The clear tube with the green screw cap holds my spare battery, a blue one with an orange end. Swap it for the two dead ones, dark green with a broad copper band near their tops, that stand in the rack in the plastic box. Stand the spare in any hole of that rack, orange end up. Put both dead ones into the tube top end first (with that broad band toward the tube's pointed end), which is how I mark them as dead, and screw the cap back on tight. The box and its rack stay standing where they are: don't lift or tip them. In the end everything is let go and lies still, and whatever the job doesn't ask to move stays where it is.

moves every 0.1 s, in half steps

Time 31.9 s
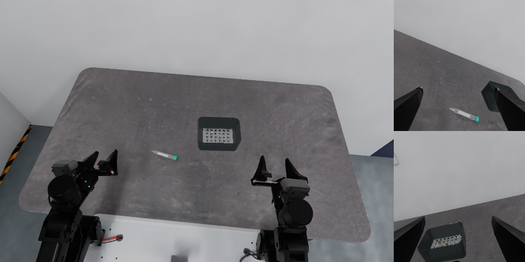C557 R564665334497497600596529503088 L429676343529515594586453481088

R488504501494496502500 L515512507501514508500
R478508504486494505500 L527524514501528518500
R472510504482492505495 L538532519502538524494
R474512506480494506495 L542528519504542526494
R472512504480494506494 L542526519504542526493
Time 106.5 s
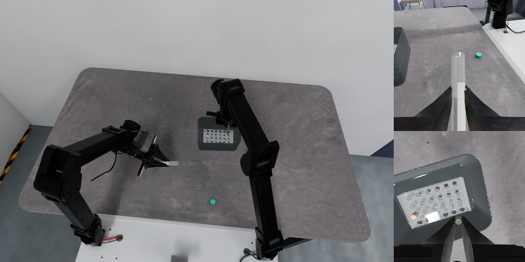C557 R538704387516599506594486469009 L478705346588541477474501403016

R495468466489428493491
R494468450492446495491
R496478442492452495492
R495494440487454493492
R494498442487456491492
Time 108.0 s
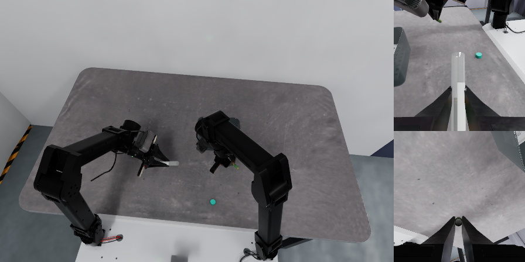C557 R539707346544590492559478578009 L478705346588541477474501403016

R496556468475466488491
R495558466475464488491
R496558470475464488491
R496556474477466490491
R495538484485476493491
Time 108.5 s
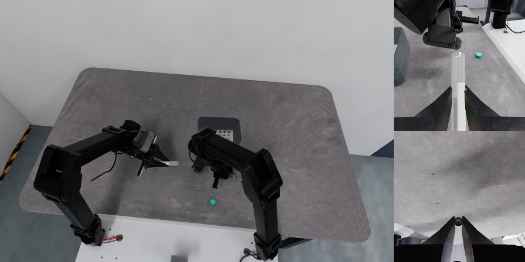C557 R540719340556582490536488593009 L478705346588541477474501403016

R495532490488480495491
R496532496488482495491
R496534494486482495491
R496528494488484497491
R496518494492490499491
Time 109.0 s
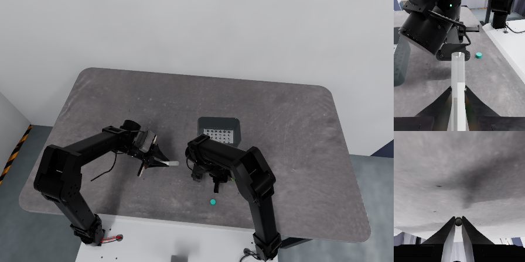C557 R540726339561579492520494598009 L478705346588541477474501403016

R496516494492492499491
R496516494492492497491
R497518492490490497491
R497518492490490497491
R497512492492494499491
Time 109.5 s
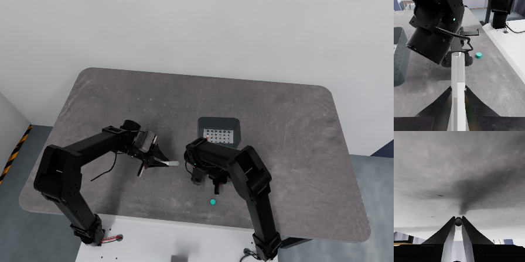C557 R540729339564576493513498599009 L478705346588541477474501403016

R495510492
R498508494
R497508492496500500514
R497504492496500500513
R497504492496500502511
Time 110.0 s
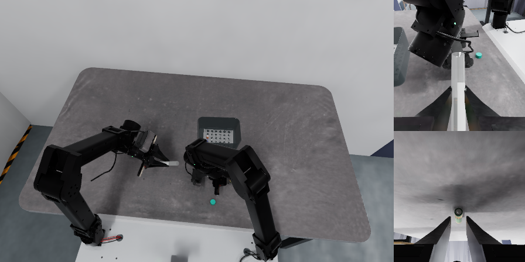C557 R540730339565576494512498599020 L478705346588541477474501403016

R497502492
R495502492
R496500494
R498500496
hold
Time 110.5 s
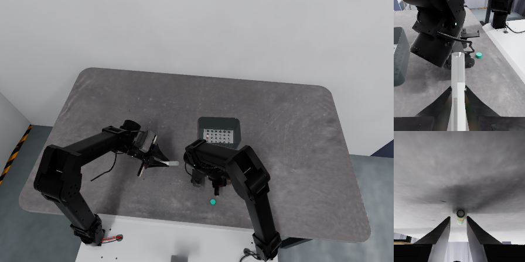C557 R539731339564576493512499599022 L478705346588541477474501403016

hold
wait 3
R498496500503500516500
R496492500504502530500
R494490502507500540500
R494494502505500544500
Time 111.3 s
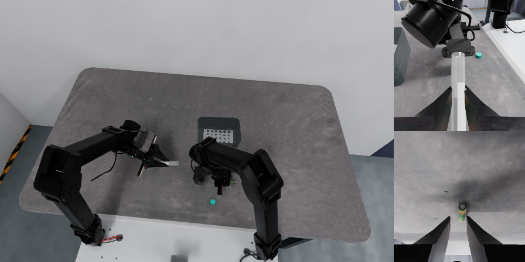C557 R539728338549587494513499599022 L478705346588541477474501403016

R492496505505498544500
R490496507505498544500
R492496507507498544500
R494494506508498546500
R496496506508498546500
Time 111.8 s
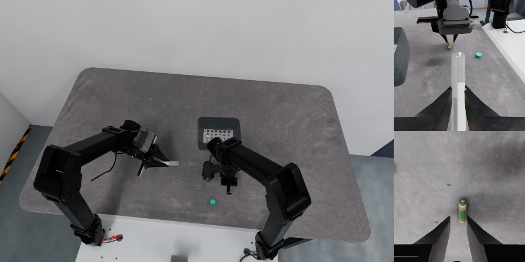C557 R540726338518598498514500599022 L478705346588541477474501403016

R496498506508496546500
R498500506508496546500
R498500506508498546500
R498502506508498546500
R497500508509496545500
